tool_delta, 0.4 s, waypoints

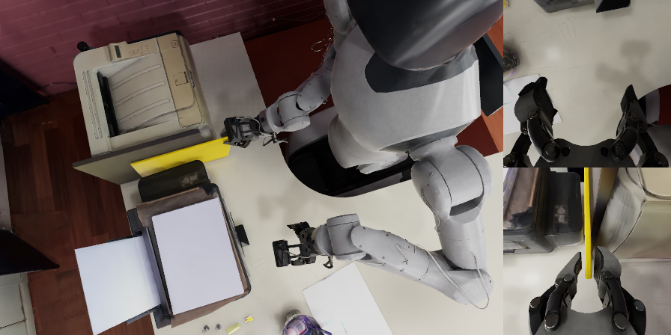R -86 989 316, -85 49 -20, -26 -6 96, 17. L 128 1003 -12, -40 91 -8, -18 1 98, 97. Camera 1193, 0 98 22, 100 0 0

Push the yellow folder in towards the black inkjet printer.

R501499498501501500483 L500500500500500500499
